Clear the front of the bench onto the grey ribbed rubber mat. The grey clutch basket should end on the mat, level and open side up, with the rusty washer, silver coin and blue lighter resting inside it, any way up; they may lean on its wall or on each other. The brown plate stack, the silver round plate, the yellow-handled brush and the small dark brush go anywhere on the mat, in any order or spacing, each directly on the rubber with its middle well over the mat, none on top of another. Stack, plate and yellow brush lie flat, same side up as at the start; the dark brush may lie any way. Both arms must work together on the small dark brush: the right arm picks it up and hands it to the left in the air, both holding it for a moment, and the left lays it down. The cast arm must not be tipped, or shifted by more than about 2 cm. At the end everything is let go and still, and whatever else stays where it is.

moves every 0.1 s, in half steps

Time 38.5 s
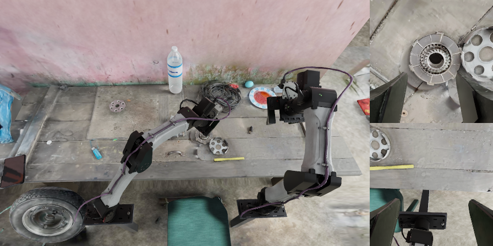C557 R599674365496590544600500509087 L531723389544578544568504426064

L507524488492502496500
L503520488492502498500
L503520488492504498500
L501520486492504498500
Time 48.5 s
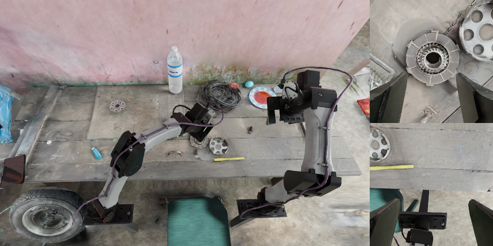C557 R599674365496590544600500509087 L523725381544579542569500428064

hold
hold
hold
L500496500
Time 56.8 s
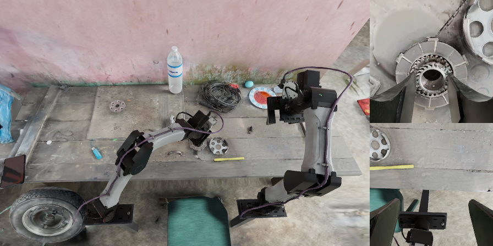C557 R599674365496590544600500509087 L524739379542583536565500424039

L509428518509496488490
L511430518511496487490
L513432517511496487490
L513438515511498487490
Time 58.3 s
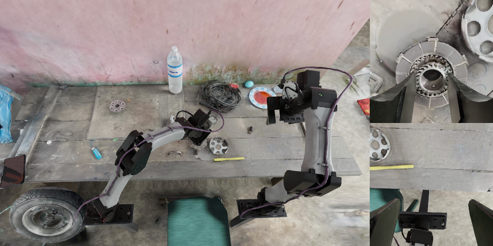C557 R599674365496590544600500509087 L524737379542583536565500424039

L511450516512498489490
L511454516510498490490
L509458514510498490490
L509464514508498492490
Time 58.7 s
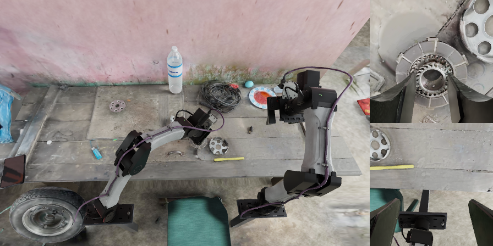C557 R599674365496590544600500509087 L524735379543582537565500424039

L509466512508498492490
L509466512508498492490
L509466512508498492490
L506438510508494492490
L502410508508492492490
L473370515508484492490
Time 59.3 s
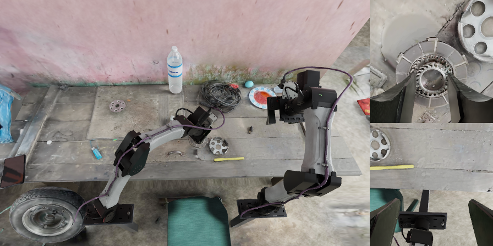C557 R599674365496590544600500509087 L525730380543582538566499425039

L439346521508474494490
L395366529506468498490
L356400545504464500490
L330450556500462504490
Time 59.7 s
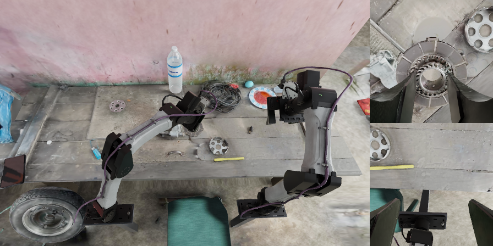C557 R599674365496590544600500509087 L512706385543577548575498434039

L322494554496462508490
L326526548492466510490
L338534543492470508490
L344526543496472506490
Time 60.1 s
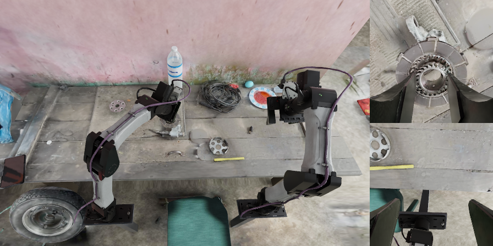C557 R599674365496590544600500509087 L484706394530579553588499452039

L348514547500474504490
L350512549502476502490
L352518551504478500490
L364538546502480500490
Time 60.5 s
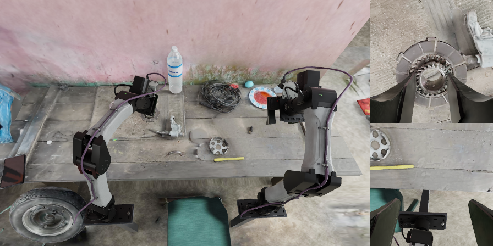C557 R599674365496590544600500509087 L457707402518580557595501469039

L380554545502482498490
L418572538504486498490
L449588532504490496490
L481596525504496498490
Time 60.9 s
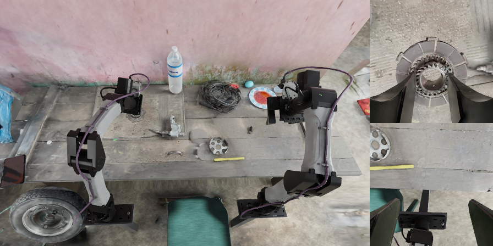C557 R599674365496590544600500509087 L441714406510580559598501481039

L499594520504498498490
L505588522
L505584522
L505584520
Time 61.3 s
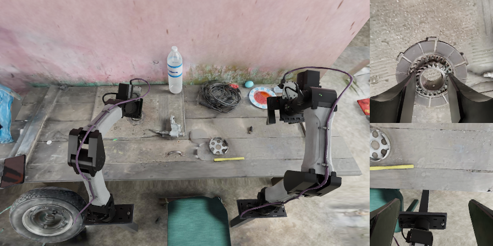C557 R599674365496590544600500509087 L440721407510579561598502481039

L505586516
L505586512
L504586510
L502582510
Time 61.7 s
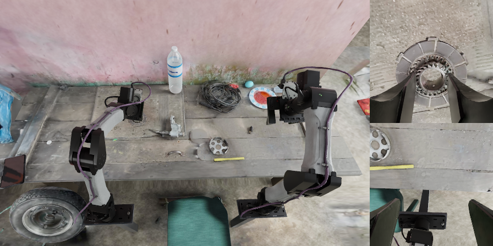C557 R599674365496590544600500509087 L440727407510579561598502481039

L502580508
L502576506
L502574504
L502566504
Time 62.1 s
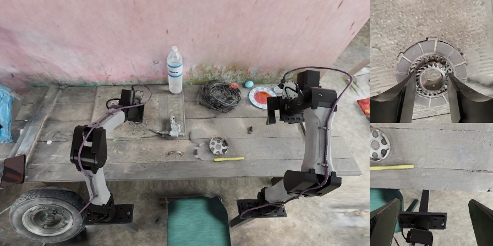C557 R599674365496590544600500509087 L441731408510578561598502481039

L502560504
L502556502
L502554502
L502556500
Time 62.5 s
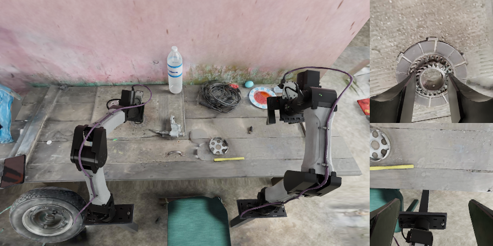C557 R599674365496590544600500509087 L441731408510578562598502481039

L502556498
L502556498
L502556498
L502556498
L502556498
L502550496494500498490
